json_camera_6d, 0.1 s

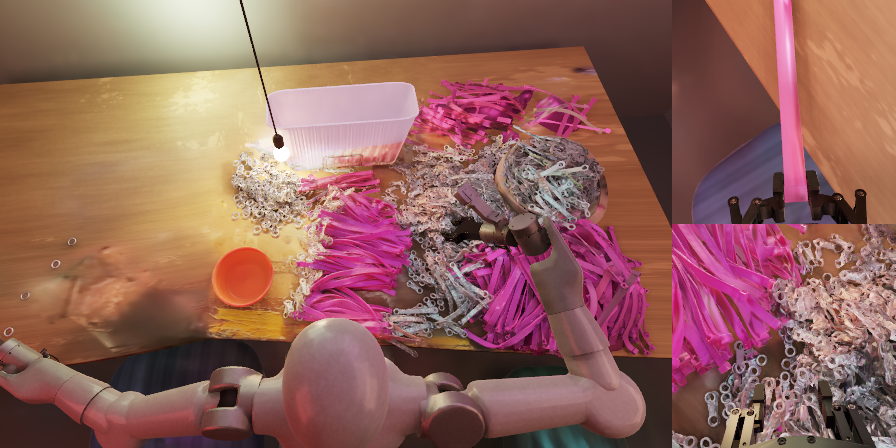R 334 14 1041, -39 -5 92, 71 -65 27, 42. L -891 432 1063, -49 42 76, 39 -68 62, 18. Camera 1198, -1 -39 -92
{"right": {"position": [0.334, 0.014, 1.041], "rotation": [-0.586, -0.756, -0.292, 0.708, -0.653, 0.268], "gripper": 0.042}, "left": {"position": [-0.891, 0.432, 1.063], "rotation": [-0.776, -0.607, -0.171, 0.392, -0.677, 0.623], "gripper": 0.018}}

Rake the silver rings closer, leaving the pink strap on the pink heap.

{"right": {"position": [0.334, 0.014, 1.041], "rotation": [-0.586, -0.756, -0.292, 0.708, -0.653, 0.269], "gripper": 0.043}, "left": {"position": [-0.889, 0.438, 1.079], "rotation": [-0.779, -0.604, -0.169, 0.393, -0.680, 0.619], "gripper": 0.000}}
